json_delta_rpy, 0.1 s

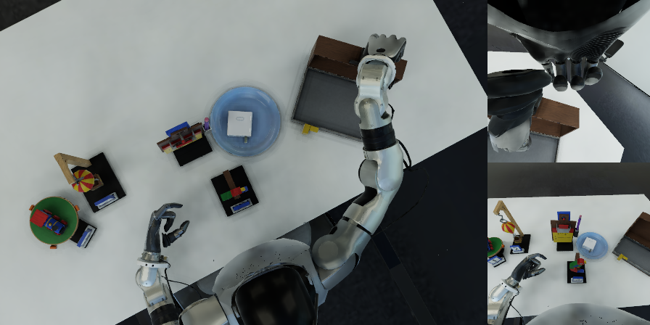R 332 -391 228, -17 -4 -98, -72 69 10, 80, tips -15 -45 139, -18 -143 132, 5 -76 88, 19 -80 86, 30 -85 75. L 202 119 118, 2 -99 11, 100 2 6, 32, tips -3 75 135, -5 120 135, 7 79 84, 22 81 85, 36 82 77. Camera 183 -22 1339, 6 -3 -100, -40 -92 0

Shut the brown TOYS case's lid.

{"right": {"position": {"x": -1.7, "y": -3.6, "z": -7.8}, "rotation": {"roll": 0.1, "pitch": -0.2, "yaw": -1.3}, "grip": 1.00}, "left": {"position": {"x": -0.3, "y": -0.4, "z": -0.3}, "grip": 0.42}}
